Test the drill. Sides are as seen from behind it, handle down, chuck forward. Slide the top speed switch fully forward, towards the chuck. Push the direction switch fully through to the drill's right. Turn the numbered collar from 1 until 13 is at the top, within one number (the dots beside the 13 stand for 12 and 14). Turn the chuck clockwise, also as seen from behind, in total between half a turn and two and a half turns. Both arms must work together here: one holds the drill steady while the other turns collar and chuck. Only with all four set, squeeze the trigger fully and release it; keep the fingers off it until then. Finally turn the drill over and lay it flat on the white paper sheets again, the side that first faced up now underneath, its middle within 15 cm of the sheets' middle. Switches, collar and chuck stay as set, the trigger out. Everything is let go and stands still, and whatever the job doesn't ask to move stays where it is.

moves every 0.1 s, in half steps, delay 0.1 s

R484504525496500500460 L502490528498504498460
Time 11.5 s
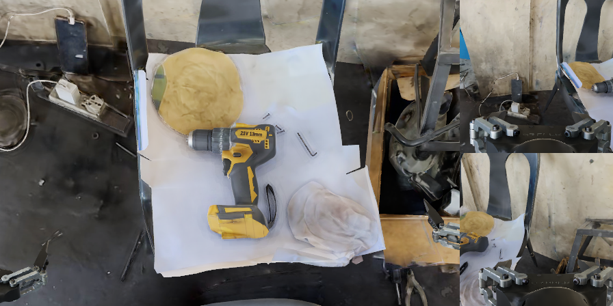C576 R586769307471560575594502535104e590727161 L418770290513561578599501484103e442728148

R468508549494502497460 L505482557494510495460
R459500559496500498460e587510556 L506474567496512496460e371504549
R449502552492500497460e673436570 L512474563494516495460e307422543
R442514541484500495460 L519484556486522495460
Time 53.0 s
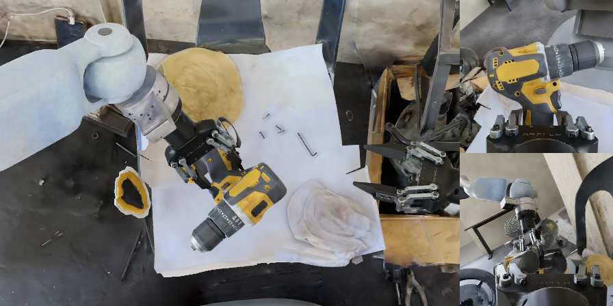C576 R545749310405516526531544584072e648672233 L501778310551578464419530450054e401679285

L506546501522518518490
L506546501524520518490
L502548496524520518490
L504548496522520518490e530506521
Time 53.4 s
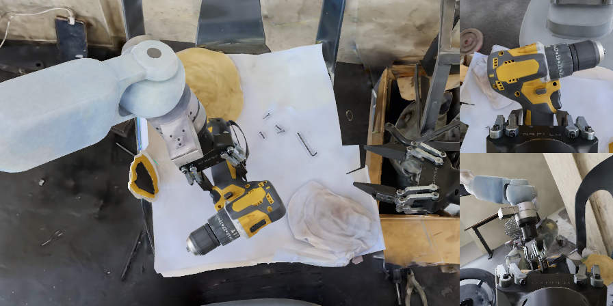C576 R545749310405517526531544584072e648672233 L501788310534590472409525468054e407678290

L502548496522520518490
L502550498521520516490
L502544496519518514490
L502534498513512511490
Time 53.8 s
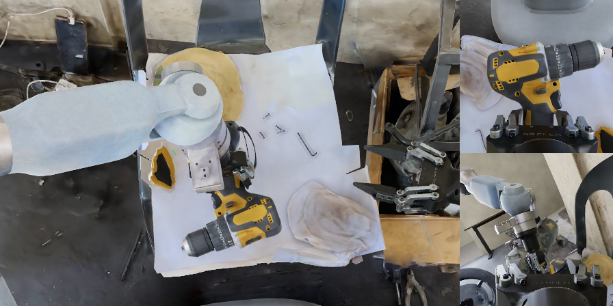C576 R545749310405517526531544584072e648672233 L502797310519597484402517486054e413679294

L502528496509506507490
L498526502507504507490
L498524500506504505490
L500520502506504503490
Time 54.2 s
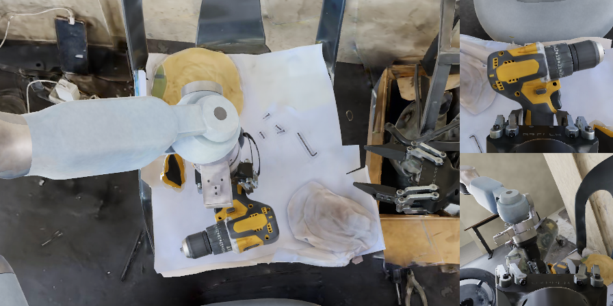C576 R545749310405517526531544584072e648672233 L502802309513599489401512492054e418680296

L498518504504502502490
L498516502504502502490
L500514504
L498514504504500502490
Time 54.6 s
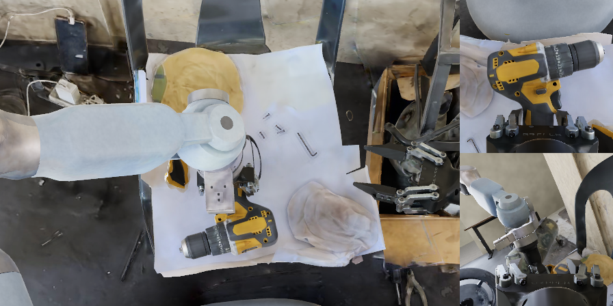C576 R545749310405517526531544584072e648672233 L502805309511599491401510495054e420681297

L500514504504502502490e515498507
L500510504e512496505
L497504506
L497502508
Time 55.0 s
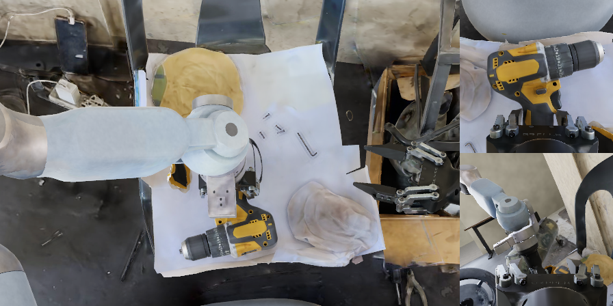C576 R545749310405517526531544584072e648672233 L502807308510599492400509497054e421681298

L497502508
L497502508
L497502508
L497502506
L500502504
hold
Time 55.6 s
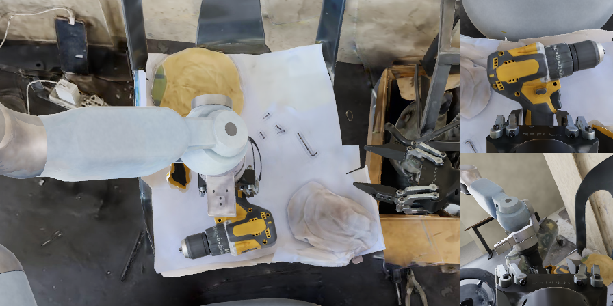C576 R545749310405517526531544584072e648672233 L502807309510599493400509497054e421681298

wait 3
L500504500
L500508500
L500512498
L500512498
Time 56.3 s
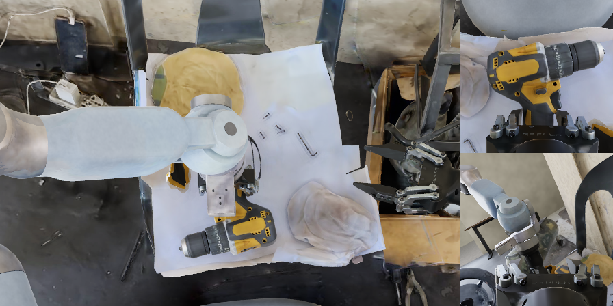C576 R545749310405517526531544584072e648672233 L502808310510599493401509496054e421682298

L500510498
L500510498
L500512498
L500512498
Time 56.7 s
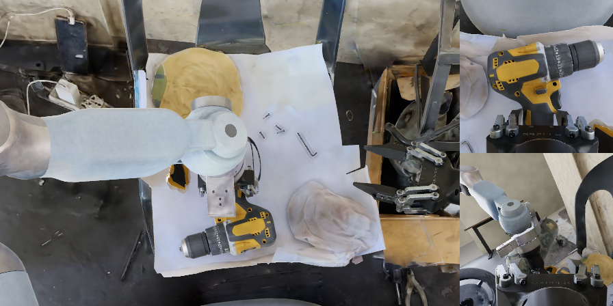C576 R545749310405517526531544584072e648672233 L502810310510599493401509496054e422683298

L500510498
L500510498
L500510498
L500512498
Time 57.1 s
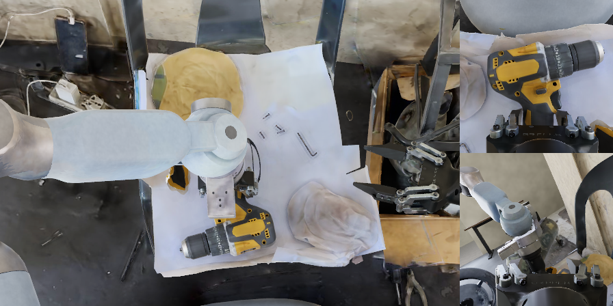C576 R545749310405517526531544584072e648672233 L502812310510599493401509496054e422684298

L502512498e512498505
L500512498e512498505
L498508500
L498510502
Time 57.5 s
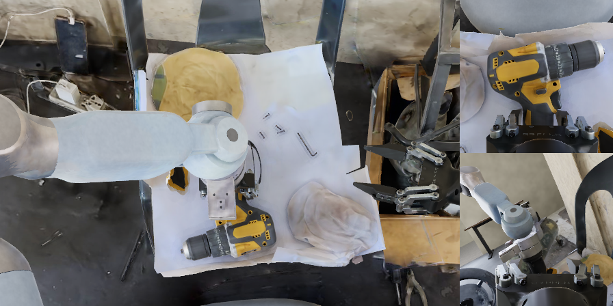C576 R545749310405517526531544584072e648672233 L502814309510599493401510496054e424684299

L498512500
L500500500
hold
hold
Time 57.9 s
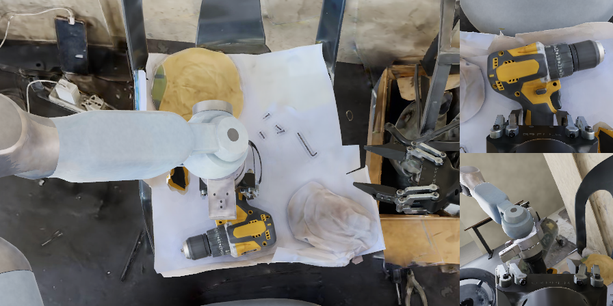C576 R545749310405517526531544584072e648672233 L502814309510599493401510497054e424684299

hold
hold
L500502500500500500519
L500502500500500500519
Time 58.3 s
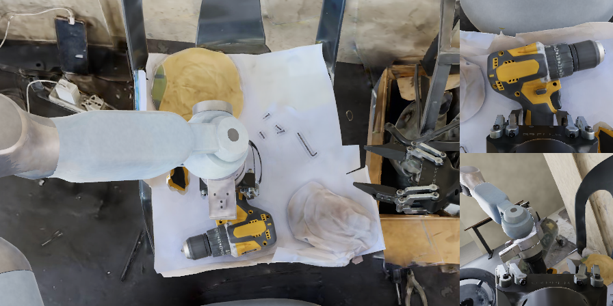C576 R545749310405517526531544584072e648672233 L502814309510599493401510496054e424684299

L500502500500500500517
L498502498500500500506
hold
L498502498
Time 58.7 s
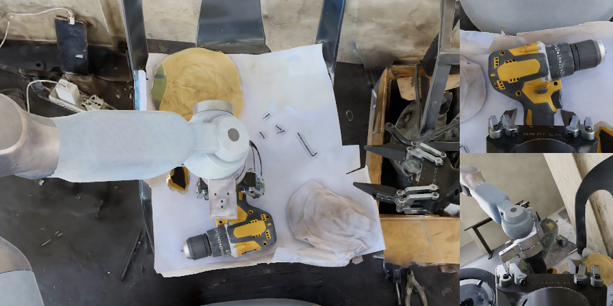C576 R545749310405517526531544584072e648672233 L503814310510599493401510496071e424683299

L496502498
L490464501
L484426503
L477406506
L472408502
L462412501
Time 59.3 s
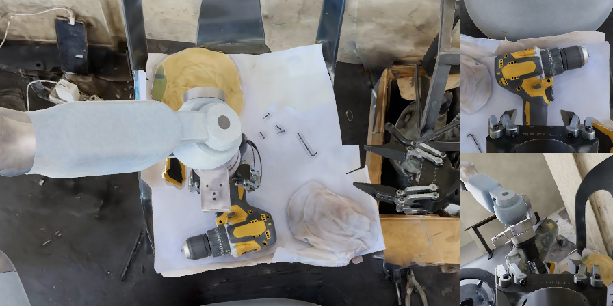C576 R545749310405517526531544584072e648672233 L499800310510599493401510496071e418675296

L456414500
L448420499
L444424497
L464456497
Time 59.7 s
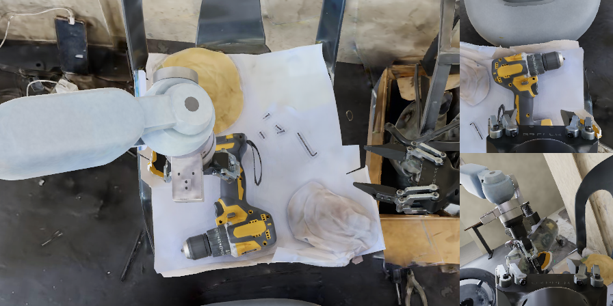C576 R545749310405517526531544584072e648672233 L490783310510599493401510496071e409664290

L488486499
L497502494
L496502496
L496502496
L496502496
L496502496
L496502496
L496502498
hold
